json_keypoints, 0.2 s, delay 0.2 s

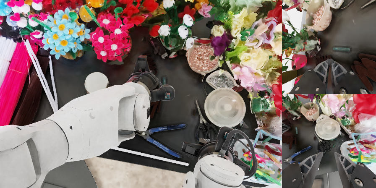R 268 -163 83, 47 -9 -88, -17 -98 0, 35. L 432 16 19, 57 -14 -81, -82 -17 -55, 0. Camera 108 -21 1059, 25 5 -97, 18 -98 0
{"right": {"points": [211.8, -153.0, 188.4, 272.6, -136.3, 82.6, 263.1, -190.2, 82.9]}, "left": {"points": [363.2, 33.8, 116.2, 423.8, 14.7, 13.9, 440.1, 18.1, 24.9]}}

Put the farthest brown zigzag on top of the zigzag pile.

{"right": {"points": [211.9, -153.0, 188.4, 272.7, -135.9, 82.7, 263.1, -190.6, 82.9]}, "left": {"points": [348.6, 30.9, 116.0, 409.0, 11.7, 13.6, 425.4, 15.0, 24.6]}}
